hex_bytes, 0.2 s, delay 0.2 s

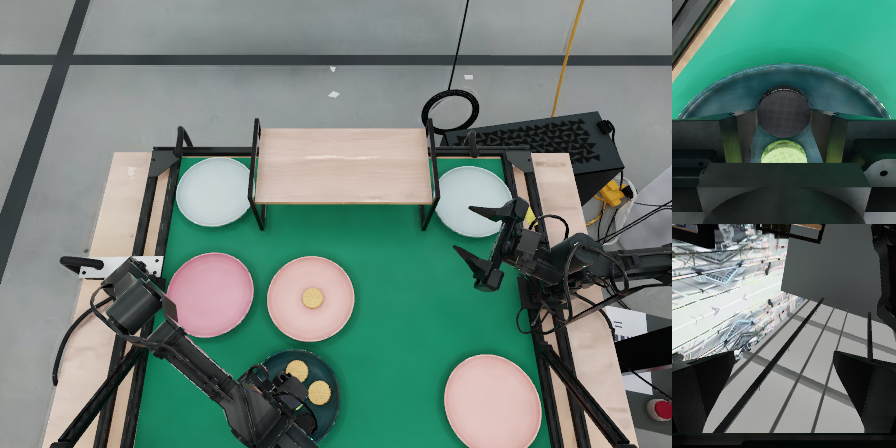R 247 782 338, -91 -18 38, -41 17 -90, 80. L -130 989 8, -2 100 0, -69 -2 72, 42. Camera 1018, 0 91 41, 100 0 0

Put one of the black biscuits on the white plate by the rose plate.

8008008008008008000008017F97548087FF800A6E
